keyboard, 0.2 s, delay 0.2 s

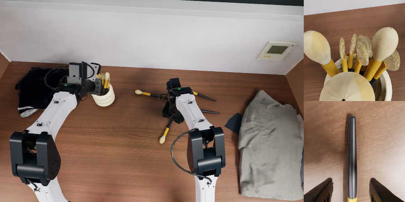R 115 863 368, -3 100 3, 91 4 -42, 39. L -234 757 496, 15 75 64, 98 -2 -21, 13. Camera 903, 2 88 47, 100 -2 0

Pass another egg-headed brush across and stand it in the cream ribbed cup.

R> f2 L> f3 x4
